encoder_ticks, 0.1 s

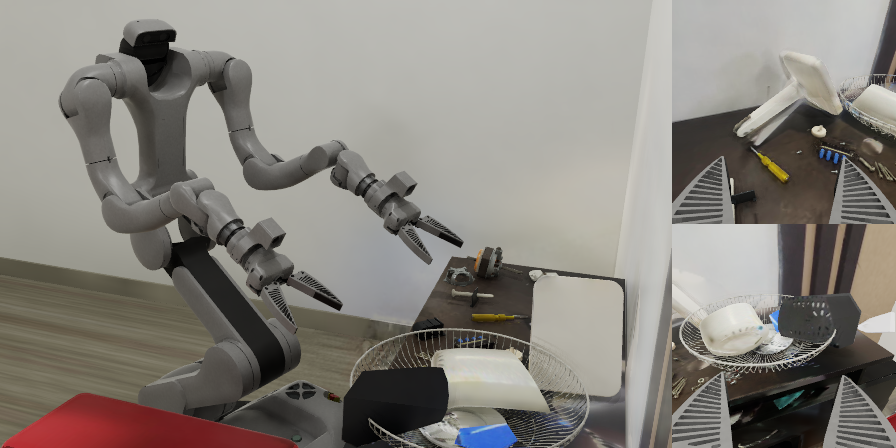R joints -68 0 0 -102 -1 -54 1, 516 -224 152, 90 0 -44, 1 -100 1, 119. L joints 68 0 1 -102 0 54 1, 515 223 152, 90 0 -44, 0 -100 -2, 119. Base. Camera 1408 -1181 820, -62 71 -34, 75 66 0
1276,2053,2045,890,2036,1434,2055,119,2820,2047,2061,888,2053,2665,2056,119,0,0,2048

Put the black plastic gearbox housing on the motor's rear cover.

1276,2053,2045,890,2036,1433,2055,119,2820,2047,2061,888,2053,2665,2056,119,10,-1,2040
